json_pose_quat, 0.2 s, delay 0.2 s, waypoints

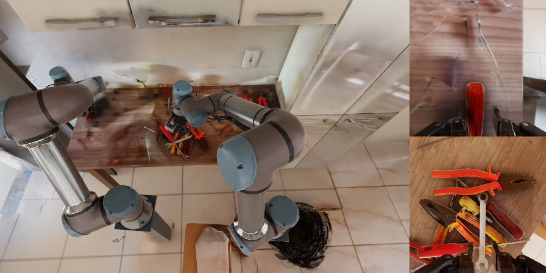R 384 144 112, -8 14 -99, -83 -55 -1, 30. L 539 716 25, -1 0 -100, -10 99 0, 40. Camera -188 -22 1047, 51 3 -86, 6 -100 0
{"right": {"position": [0.384, 0.144, 0.112], "rotation": [0.043, -0.879, 0.471, 0.069], "gripper": 0.030}, "left": {"position": [0.539, 0.716, 0.025], "rotation": [0.003, 0.050, -0.999, -0.001], "gripper": 0.040}}

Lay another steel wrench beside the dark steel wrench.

{"right": {"position": [0.375, 0.155, 0.052], "rotation": [0.042, -0.880, 0.469, 0.067], "gripper": 0.029}, "left": {"position": [0.532, 0.655, 0.105], "rotation": [-0.001, 0.050, -0.998, 0.039], "gripper": 0.039}}
